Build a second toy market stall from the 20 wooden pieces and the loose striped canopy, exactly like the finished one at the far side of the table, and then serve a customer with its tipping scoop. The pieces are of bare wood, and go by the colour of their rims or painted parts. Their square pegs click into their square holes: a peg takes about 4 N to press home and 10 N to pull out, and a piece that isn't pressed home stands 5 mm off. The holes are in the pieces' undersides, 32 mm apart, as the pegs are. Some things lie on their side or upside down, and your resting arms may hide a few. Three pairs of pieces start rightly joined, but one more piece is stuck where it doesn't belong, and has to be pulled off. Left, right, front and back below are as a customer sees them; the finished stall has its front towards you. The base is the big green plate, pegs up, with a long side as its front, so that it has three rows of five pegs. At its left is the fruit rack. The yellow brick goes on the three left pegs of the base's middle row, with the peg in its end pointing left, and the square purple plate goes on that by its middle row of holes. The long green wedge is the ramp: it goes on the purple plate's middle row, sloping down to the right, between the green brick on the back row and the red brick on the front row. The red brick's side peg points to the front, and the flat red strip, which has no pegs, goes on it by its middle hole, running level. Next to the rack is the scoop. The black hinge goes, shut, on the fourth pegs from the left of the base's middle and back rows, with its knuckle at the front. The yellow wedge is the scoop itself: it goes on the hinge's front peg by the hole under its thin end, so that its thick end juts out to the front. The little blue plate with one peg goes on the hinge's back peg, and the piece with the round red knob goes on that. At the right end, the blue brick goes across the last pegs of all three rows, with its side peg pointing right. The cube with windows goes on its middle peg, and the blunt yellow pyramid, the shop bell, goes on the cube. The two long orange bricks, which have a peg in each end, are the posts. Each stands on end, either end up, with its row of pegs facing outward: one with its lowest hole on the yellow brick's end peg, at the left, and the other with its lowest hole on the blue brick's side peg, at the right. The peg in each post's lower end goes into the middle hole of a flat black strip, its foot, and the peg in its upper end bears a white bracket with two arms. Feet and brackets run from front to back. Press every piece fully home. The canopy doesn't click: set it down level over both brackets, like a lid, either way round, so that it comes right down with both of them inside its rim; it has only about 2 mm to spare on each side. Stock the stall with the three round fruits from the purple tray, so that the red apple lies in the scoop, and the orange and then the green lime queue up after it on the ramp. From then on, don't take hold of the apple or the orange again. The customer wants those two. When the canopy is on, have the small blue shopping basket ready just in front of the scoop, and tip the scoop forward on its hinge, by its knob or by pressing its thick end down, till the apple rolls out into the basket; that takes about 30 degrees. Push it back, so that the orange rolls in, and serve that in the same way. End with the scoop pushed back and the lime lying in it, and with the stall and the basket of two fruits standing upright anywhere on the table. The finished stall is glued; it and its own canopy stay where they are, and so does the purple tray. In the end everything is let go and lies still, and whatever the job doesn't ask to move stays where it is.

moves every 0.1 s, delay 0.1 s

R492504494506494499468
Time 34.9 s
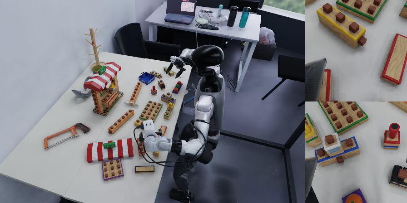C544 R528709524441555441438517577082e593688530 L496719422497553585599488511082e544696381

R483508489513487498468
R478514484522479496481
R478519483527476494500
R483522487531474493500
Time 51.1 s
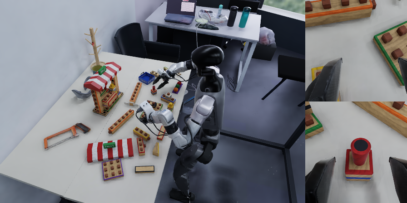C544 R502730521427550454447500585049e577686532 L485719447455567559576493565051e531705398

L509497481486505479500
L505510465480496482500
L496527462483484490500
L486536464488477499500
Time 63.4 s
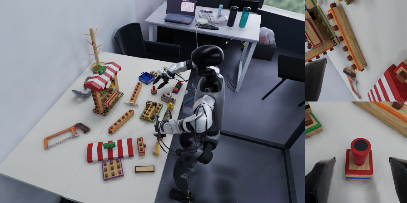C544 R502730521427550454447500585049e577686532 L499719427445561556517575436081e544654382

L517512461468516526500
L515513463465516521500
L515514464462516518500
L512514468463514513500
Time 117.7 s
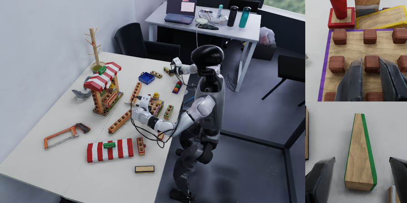C544 R533733574447550568579500561049e594684530 L495722470534549580592501460013e518696406

L501516494495498499490
L501522491492498497490
L502528488490497496490e501499498
L502530487490497495490e501499498
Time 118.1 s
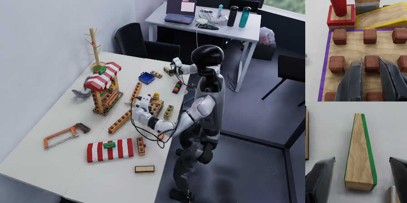C544 R533733574447550568579500561049e594684530 L495723470534549580592501460013e518696407

L502530487490496495490
L502527487491496495490
L502523488491497495490
L502523488491497495490
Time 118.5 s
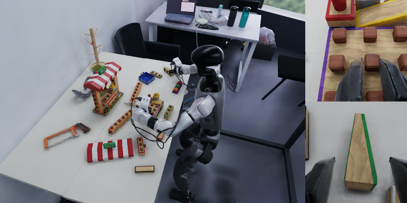C544 R532733574447550568579500561049e594684530 L495725470534550579592501460013e517695407

L502523487491497495490
L502523488491496495490
L502523488491496496490
L503523488491496496490
L502523488491497496490
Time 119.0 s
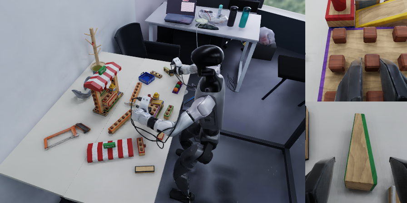C544 R532733574447550568579500561049e594684530 L495725470534551579592501460013e517695407

L502523488492497495490
L503523487492497495490
L503523488491496495490
L502523488491496495490
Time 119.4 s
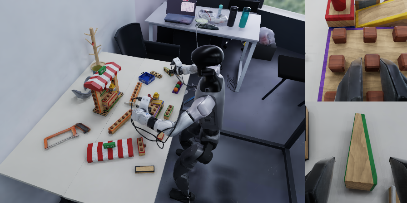C544 R532733574447550568579500561049e594684530 L495725470534550579592501460013e517695407

L502523488491496495490
L502523488491497495490
L501508495497498498490
L500494503502500501490
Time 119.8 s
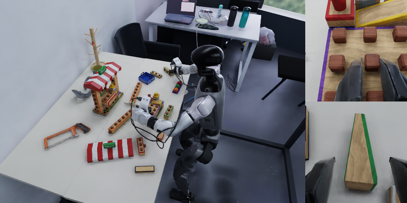C544 R532733574447550568579500561049e594684530 L495725470534551579592501460013e517695407

L500494502502500501514
L500497501501500500513
L500498501501500500510
hold
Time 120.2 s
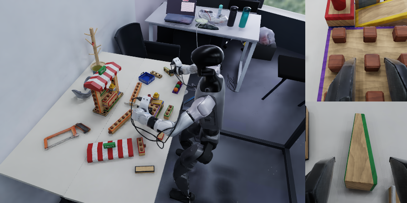C544 R532733574447550568579500561049e594684530 L495725470534551579592501460024e517695407

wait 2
R497508504
R494515508499499499500
R494519511
R498518512
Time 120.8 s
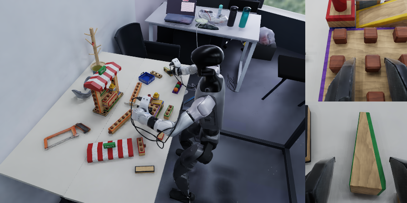C544 R530735575446551567579502562049e592687530 L495724470534551579592501460025e517695407

R500513508
R500509506
R500504503
R500502502
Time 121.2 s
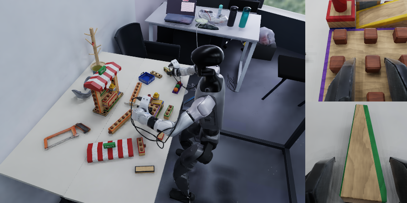C544 R530739577447551567579500562049e590690529 L495724470534551579592501460025e517695407

hold
hold
R499500501501499500467
R499500501501499500467
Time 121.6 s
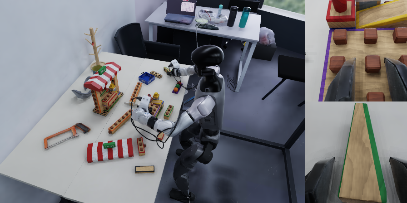C544 R530740577447552567579500562043e590691529 L495724470534551579592501460025e517695407

R500500501501500500480
R500500500500500500485
R500500500500500500485
R499500500500500500485
R500490500 L497492494
R500480500 L495483489
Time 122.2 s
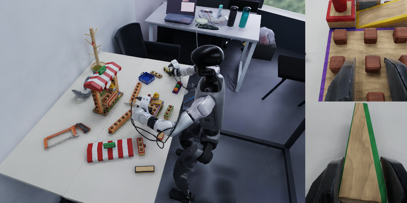C544 R530740578447551567578499562032e590690529 L495724470534551579592501460025e517694406

R495471490506492504490 L496480490497501509500
R490468480512483509490 L499481496495502518500
R486465469520474512490 L502484502492504531525
R481458464525468515490 L502485505490506538525
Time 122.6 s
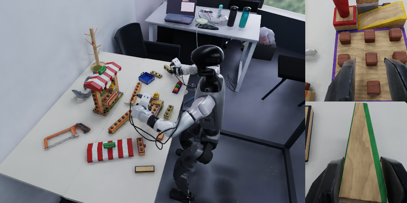C544 R530733574438544565571496570032e594686530 L494718467528557577591511459030e517690402

R481458459527465515490 L503485507491508543514
R484461457528465513490 L503485507493509545500
R488467455529466511490 L502485507495510545500
R492473456529467509490 L502483507497511545500
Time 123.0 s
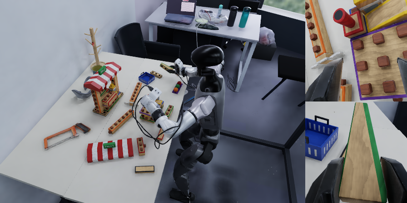C544 R524719561411515543540480589032e598685529 L495712469503571570571548448049e518684397

R494478455530467507490 L503482508499513545500
R496480455531468505490 L503482508500515545500
R497483455532469504490 L505482510501518544500
R498485456533470503490e497503500 L506482511501519544500
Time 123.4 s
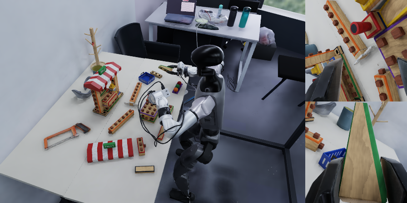C544 R521711546400497507508449586032e598686528 L497706472479567571529574439049e519681394

R499486458534472502490e497499501 L508483511501521542500
R500487459535473502490 L509483511501523541500
R500489459536474501490 L511486511500525540500
R500489460536476501490 L513488511499527539500
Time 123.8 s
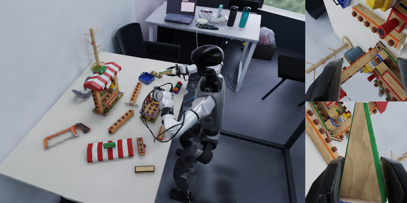C544 R520707531404500471483419556032e597685529 L501700476470552580475577441049e519679393

R500491461537477501490 L514490511498529537500
R500492463538479501490 L514492510496530536500
R499492464539481501490 L514496510494530534500
R498491465540483501490 L514498510492531532500e491496512
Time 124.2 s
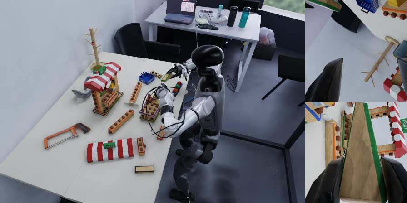C544 R521705518416520449472404509032e596678530 L507696481481541589426554459049e519676394

R496489466541484502490 L515501510489531530500
R495487468541486503490 L513502509488531530500
R495486472539489504490e502494499 L511503508485531529500
R496487476537491504490 L510507508482530528500
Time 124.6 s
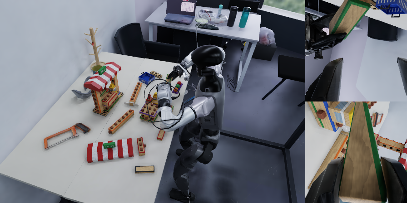C544 R521704507428547449474414457032e597670530 L515694485503547588402520493049e515673401

R497490482529494503490 L507509507480526525500
R498493486523496502490 L505510506480522522500
R498495493512499502490 L500514508485513515500
R499497497505500502490 L497517511490506509500
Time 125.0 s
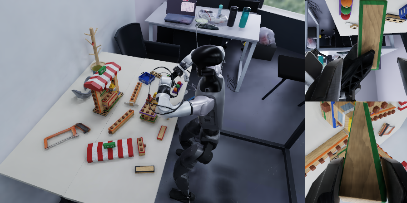C544 R521701500430561462481433428032e596668530 L521695488515567573404493527049e511666412

L494513508496501504500
L492505505499499503500
L492499502501498502500
L493499502
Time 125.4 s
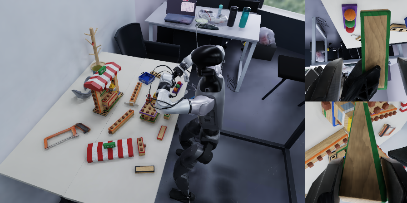C544 R521701500430561464483436425032e596667530 L521699490515572567406491532049e510665417

L494498502
L494498502
L494499501
L497499501
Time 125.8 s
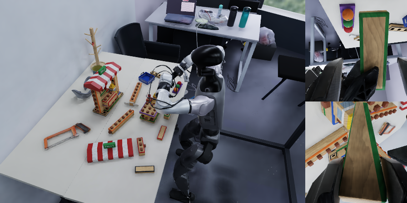C544 R520700500429561464482435426032e596668530 L520699491514572568405490531049e510665417

hold
hold
hold
L501508505499501499500
L502516511499501497500
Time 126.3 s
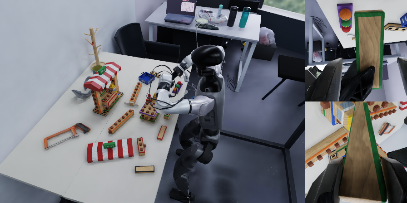C544 R520700500429561464482435426032e596668530 L519699491514572568405489530049e510665418

L502519514
L501516513
L501510510
L500506507
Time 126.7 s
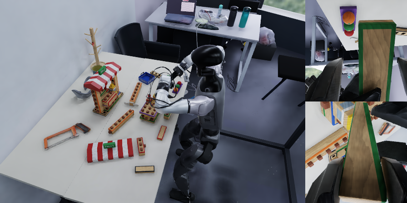C544 R520700500429561464482435426032e596668530 L521705495517572567405493532049e509668422

L499503504e501495502
L499501502e501494501
hold
hold
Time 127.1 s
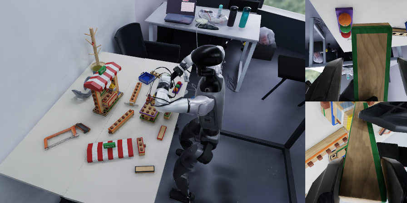C544 R520700500429561464482435426032e596668530 L520706497515572567405491531049e509668423

L501499500500500500471
L501499500500500500471
L501499500500500500482
L501499500500500500490
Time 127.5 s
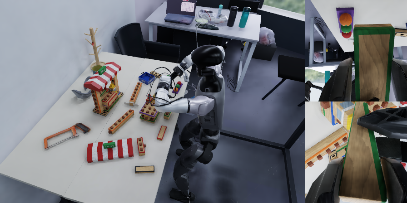C544 R520700500429561464482435426032e596668530 L520706496516572567405492531031e509668423

L501499500500500500490
L500500500500500500490
R500500500500500499515
R500500500500500500515
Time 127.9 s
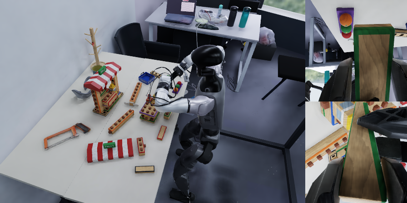C544 R520700500429561464482435426033e596668530 L520706496516572567405492531031e509668423

R502498501500500500512
R504497502
R511492505
R516487508
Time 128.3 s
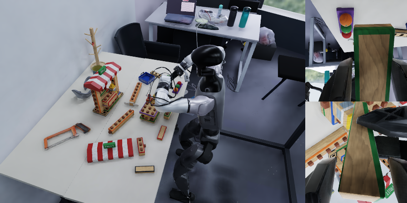C544 R521699500429560464482435426046e598669530 L520706496516572567405492531031e509668423

R518484509
R518484509
R511490505
R505495502
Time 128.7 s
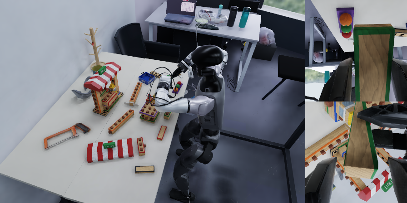C544 R527695503429560464482435426046e602673528 L520706496516572567405492531031e509668423

hold
hold
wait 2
R506499499495500497500
R512498497490501495500
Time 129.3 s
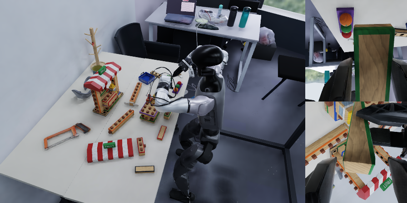C544 R528694503429561463482435426046e603673528 L520706496516572567405492531031e509668423

R517498490480502491500
R519499484472503488500
R518499481465505486500 L498492498500494498490
R516499481462507485500 L497485496499488495490
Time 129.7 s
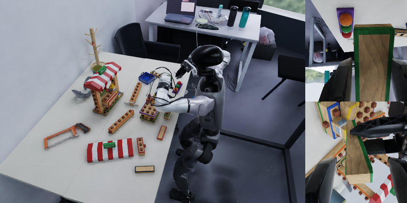C544 R534694500435558451471422445046e606673526 L520706496515572567405492530031e510667423

R512499483461509484500 L495476493497481491490e502483496
R508499485461510484500 L494472492497476489490e503480496
R504499488461512484500 L492471490496472487490
R501500490462514484500 L494473489496471485490
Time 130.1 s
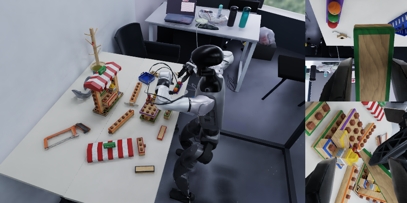C544 R538695495439545435451414487046e610672524 L517698495504573569400499507031e510662422

R499502494462515483500 L493473488496469485490
R498504496463516483500 L491474486496467483490
R498506499463517482500e505504496 L490477485495463482490
R498508502464518482500e505505496 L489479485495461481490
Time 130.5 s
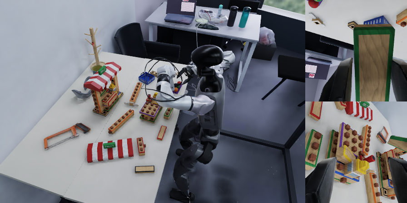C544 R538696494433529431437430532046e611671523 L514687491490575565406513470031e513655419

R499509503465517482500 L488484485495460480490
R500511504467516483500 L487488484495459480490
R501510504472515485500 L486493484495458480490
R502510504477513487500 L486496484495458481490e502496501
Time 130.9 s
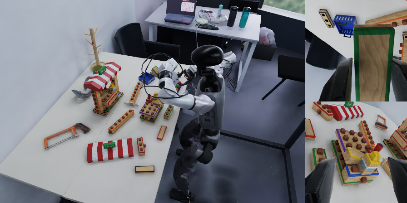C544 R537700496424518437436462567046e613672522 L510680486477581553434527430031e515649418

R502506502486508492500 L486502483495458481490e501497502
R501501499493503497500 L487504484496459482490
R501499497497500499500 L487510485496459483490
R501499496 L487516485495459483490
